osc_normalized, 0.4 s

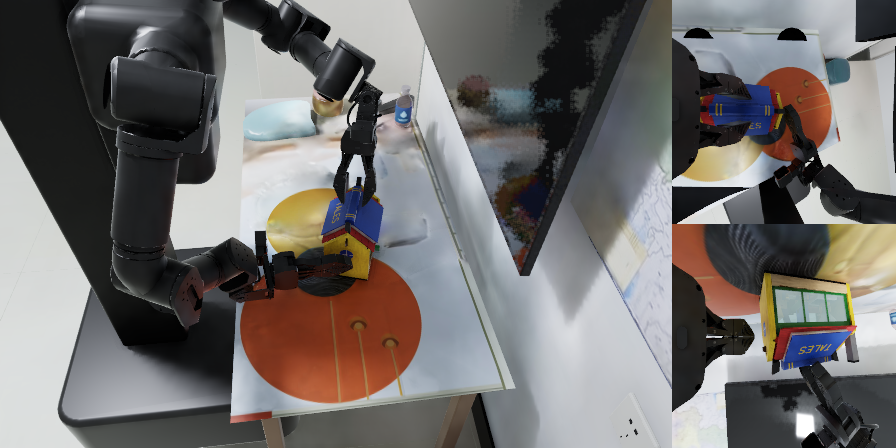R 292 -113 100, 99 11 -5, 7 -10 99, 0. L 323 18 181, -11 -39 -92, -96 27 0, 44. Camera 194 -895 1032, 7 70 -71, 100 -9 0

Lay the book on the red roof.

[0.000, 0.000, 0.000, 0.000, 0.000, 0.000, 1.00, 0.009, 0.047, 0.106, 0.000, 0.000, 0.000, 0.18]
